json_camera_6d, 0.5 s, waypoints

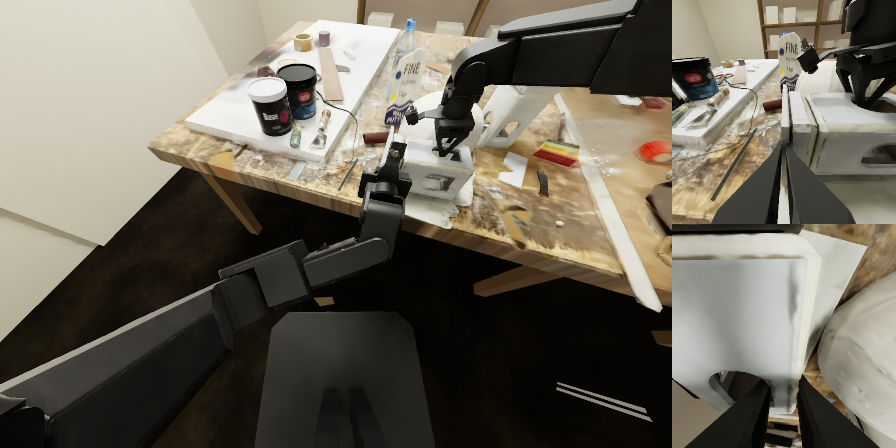R 280 -195 491, 16 57 80, 23 -81 54, 25. L 119 -137 456, 21 -73 64, 97 21 -8, 5. Base. Camera 418, 0 -51 -86
{"right": {"position": [0.280, -0.195, 0.491], "rotation": [-0.961, -0.098, 0.260, 0.228, -0.813, 0.536], "gripper": 0.025}, "left": {"position": [0.119, -0.137, 0.456], "rotation": [0.075, -0.646, -0.760, 0.974, 0.209, -0.082], "gripper": 0.005}, "base": [0.000, 0.000, 0.000]}

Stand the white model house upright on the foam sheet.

{"right": {"position": [0.302, -0.198, 0.436], "rotation": [-0.848, -0.528, -0.049, 0.485, -0.809, 0.334], "gripper": 0.000}, "left": {"position": [0.137, -0.194, 0.376], "rotation": [0.443, -0.261, -0.858, 0.796, 0.555, 0.241], "gripper": 0.000}, "base": [0.000, 0.000, 0.000]}
